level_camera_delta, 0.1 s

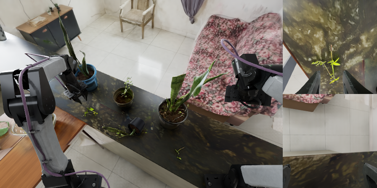R 437 492 333, 53 82 23, 81 -41 -41, 89. L -309 624 416, 11 99 -11, 67 1 74, 26. Camera 692, 0 80 59, 100 0 0

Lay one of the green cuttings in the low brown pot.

R500500500500500500501 L500503500500500500498
